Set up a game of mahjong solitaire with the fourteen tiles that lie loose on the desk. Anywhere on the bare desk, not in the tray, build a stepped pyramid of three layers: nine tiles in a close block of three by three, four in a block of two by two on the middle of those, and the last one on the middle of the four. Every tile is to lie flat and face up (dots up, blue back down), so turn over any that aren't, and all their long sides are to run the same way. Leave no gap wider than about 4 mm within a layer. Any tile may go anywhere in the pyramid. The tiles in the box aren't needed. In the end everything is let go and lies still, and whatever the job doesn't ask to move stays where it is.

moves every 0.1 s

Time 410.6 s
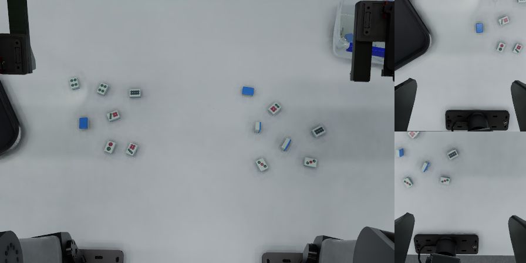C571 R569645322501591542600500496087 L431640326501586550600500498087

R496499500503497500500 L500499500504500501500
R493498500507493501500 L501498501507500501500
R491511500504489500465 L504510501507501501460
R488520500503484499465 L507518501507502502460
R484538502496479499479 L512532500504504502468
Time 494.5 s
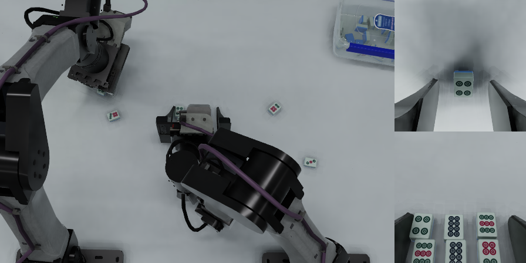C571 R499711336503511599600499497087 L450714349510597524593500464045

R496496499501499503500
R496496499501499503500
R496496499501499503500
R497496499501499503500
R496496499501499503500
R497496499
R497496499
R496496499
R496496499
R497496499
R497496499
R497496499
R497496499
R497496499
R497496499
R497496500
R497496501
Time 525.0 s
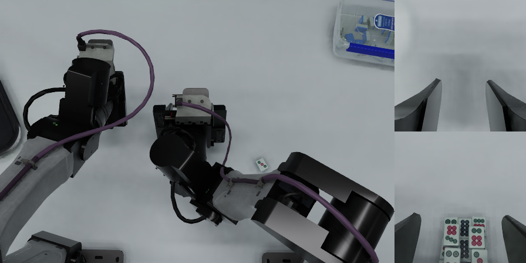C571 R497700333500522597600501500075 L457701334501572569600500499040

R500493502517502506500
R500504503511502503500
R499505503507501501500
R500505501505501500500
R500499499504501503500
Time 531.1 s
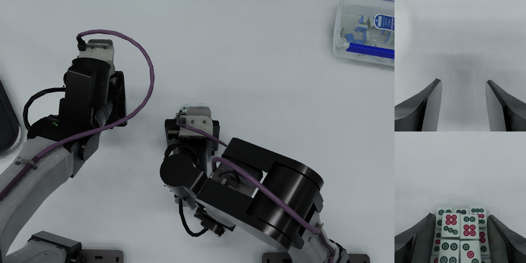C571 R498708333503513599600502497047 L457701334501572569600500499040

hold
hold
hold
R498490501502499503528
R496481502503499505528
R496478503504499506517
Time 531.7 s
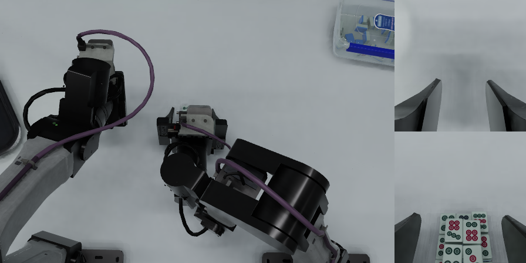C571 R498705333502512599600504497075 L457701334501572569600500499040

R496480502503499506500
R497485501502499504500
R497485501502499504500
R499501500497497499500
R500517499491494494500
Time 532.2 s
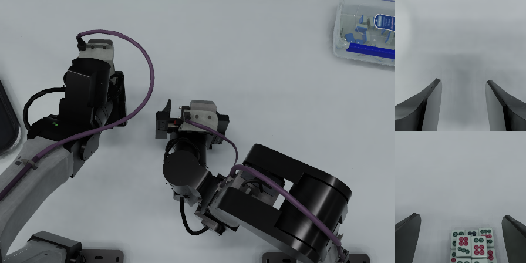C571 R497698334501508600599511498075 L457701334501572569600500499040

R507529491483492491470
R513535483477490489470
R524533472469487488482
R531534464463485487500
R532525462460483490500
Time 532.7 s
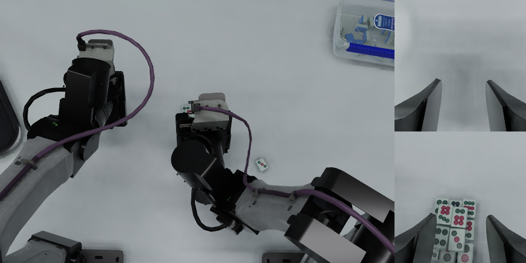C571 R502700328489533594599505509046 L457701334501572569600500499040

R530521460458483492500
R531520457458480488500
R530517456459477486500
R531513455460476485500
R532511455461475485500
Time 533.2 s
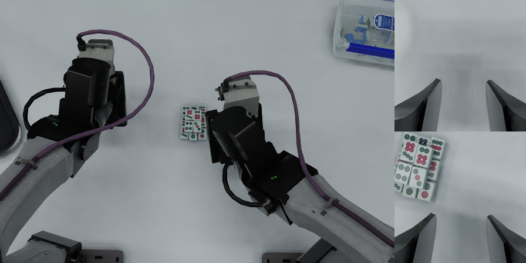C571 R516701318480570569597504524046 L457701334501572569600500499040

R533513454460476484500
R534513454460477484500
R530510462465480486500
R527507470469482487500
R520508478476485491500
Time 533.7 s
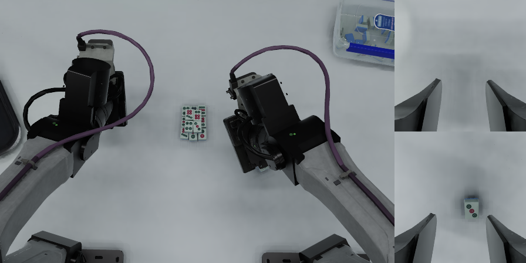C571 R528702309484593534592501540046 L457701334501572569600500499040

R516510483480487494500
R508522490488491497500
R501530498494494499500
R500530498496497498500
R502529496497500496500
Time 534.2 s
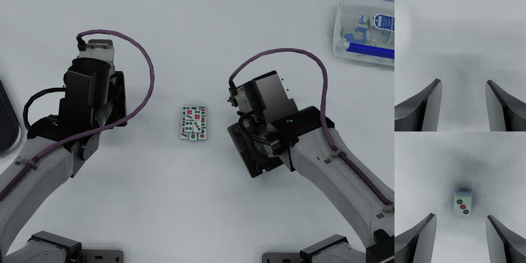C571 R531709306487596523589501545046 L457701334501572569600500499040

R501518499498501497500
R500512501
R501508501
R501508500
R502508499
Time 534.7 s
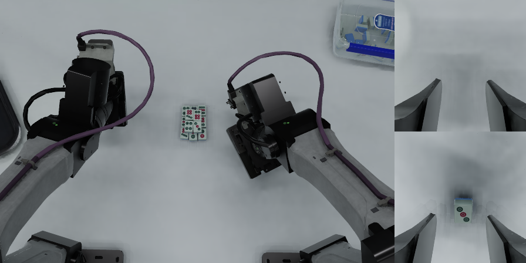C571 R531711307487596524589500545046 L457701334501572569600500499040

R502508498498501498500
R502508498498501498500
R502508498497501498500
R502508498497500498500
R502508498497500498500
R502508498497500498500
R502508498497500498500
R502508498497500498500
R502506498
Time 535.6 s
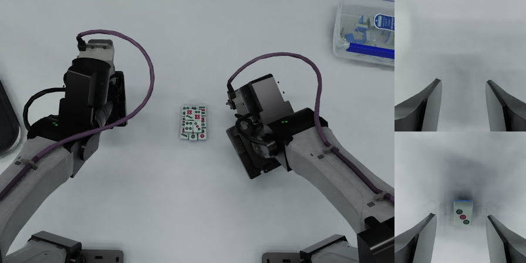C571 R531712306488597522589500545046 L457701334501572569600500499040

R501503499
hold
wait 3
R501504498499500499500
R502506497498500499500
R501505497498500499464
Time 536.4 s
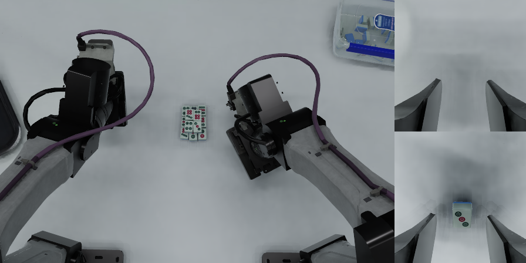C571 R532713306489597521589500545046 L457701334501572569600500499040

R501503497498500499464
R500501499499500500479
R500501499499500500495
R500501499499500500495
R500501499499500500495
R500501499499500500505
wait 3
R492491503498509499500
R484482506496518499500
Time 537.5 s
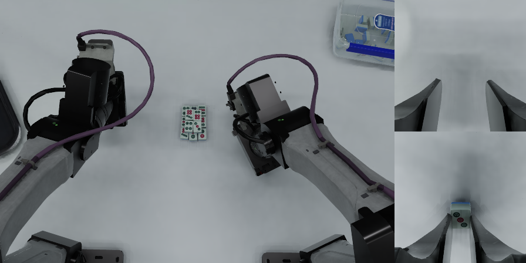C571 R531714307491598520591500542015 L457701334501572569600500499040

R460469524498528500500
R443460538501536501500
R429461549503536503500
R427467551504534504500
R448483536501526502500
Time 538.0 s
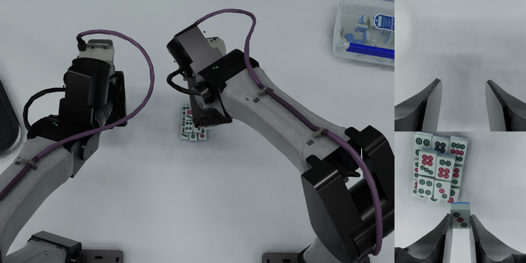C571 R503701327492596528599505511016 L457701334501572569600500499040

R467495521498518500500
R491506504497512498500
R500512498498508497500
R503507496499505498500
R503504496499503498500
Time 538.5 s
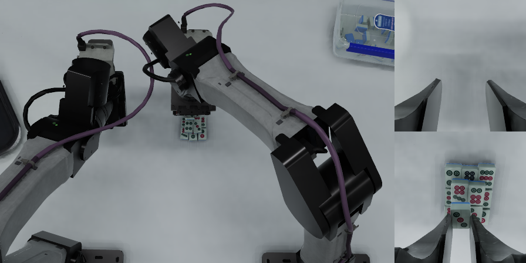C571 R497704330496596527600505499016 L457701334501572569600500499040

R503503497499502498500
R503502498
R503501498
R503501498
R503501498
R503501498
R503501498
R503501498
R502501498
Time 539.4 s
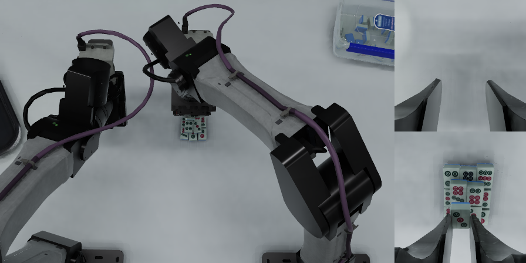C571 R497704330496596527600504498016 L457701334501572569600500499040

R502501498
R501501498
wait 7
R502504497498500499500
R503507496497500498500
R504511495497500497500
R505512494496500497500
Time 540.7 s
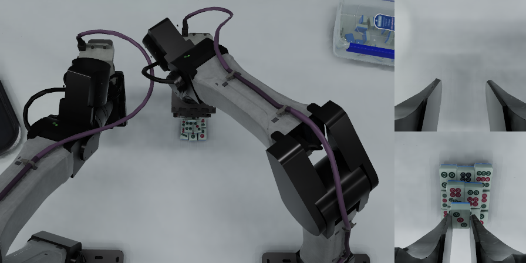C571 R498706329499597525600502498016 L457701334501572569600500499040

R504511495496500497500
R503508497497500498500
R502505497
R501502498
R502502498499500499514
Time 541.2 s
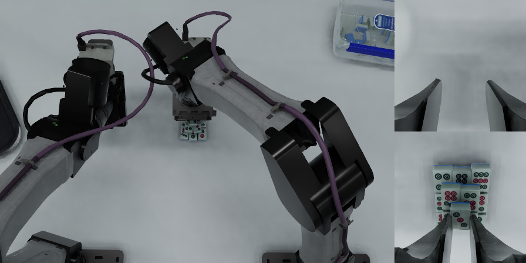C571 R498708329500597523600500498017 L457701334501572569600500499040

R502502498499500499507
R502502498
R501501498
R501501499
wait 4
R499488501502500502500
R497476503505500504500
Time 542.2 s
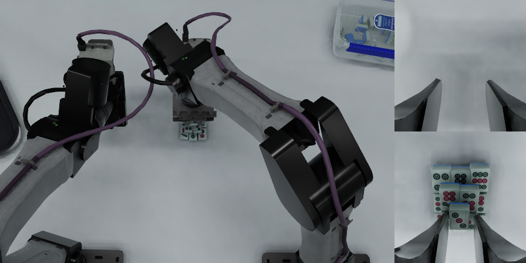C571 R499709328501597523600500498023 L457701334501572569600500499040

R505467501503498502518
R513459498501496499518
R515449500502497500511
R514443502503498501500
R510444505506500503500
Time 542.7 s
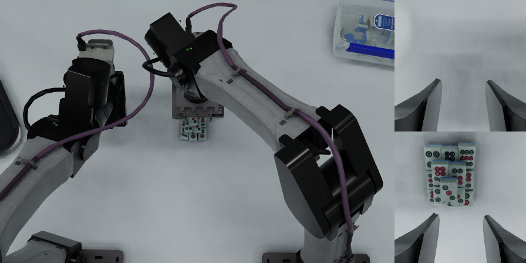C571 R501700327502598521600498498040 L457701334501572569600500499040

R505447507507502504500
R499472504505501503500
R494495502502500502500
R495501500
R496500501
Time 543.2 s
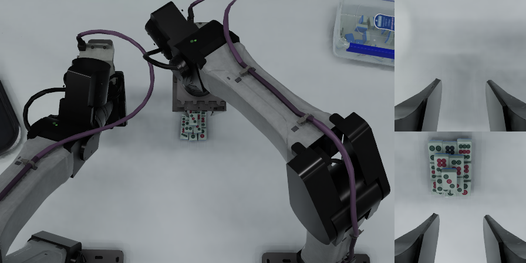C571 R502694327502597523600499498040 L457701334501572569600500499040

R496499502
R497498503
R497498503
R497498503
R497498503
R497498503
R497498503
R497499503
R498498502
R498498502
R498498502
R498498502
R498498502
R498498501
R498498502
R498499501
R499499501
R499499501
R499498501
R498498501
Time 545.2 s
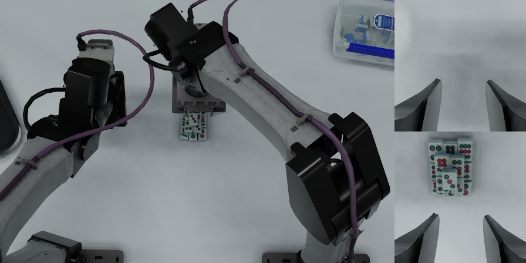C571 R501695327502597523600499498040 L457701334501572569600500499040

R498498501
R498498501
R498497501
R498498501
R499498501
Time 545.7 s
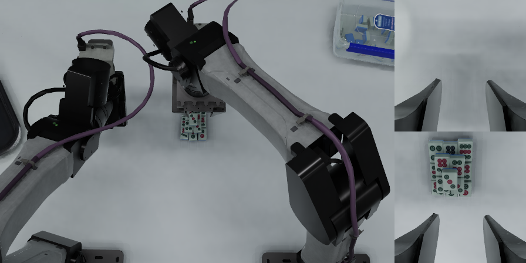C571 R501695327502597523600499497040 L457701334501572569600500499040

R499497501
R499498501
R499498501
R499498501
R499498501
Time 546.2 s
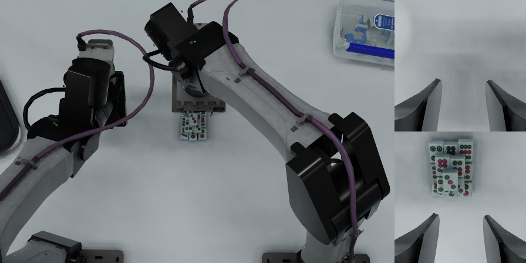C571 R501695327501597523600499497040 L457701334501572569600500499040

R499498501
R499498501
R499498500
done
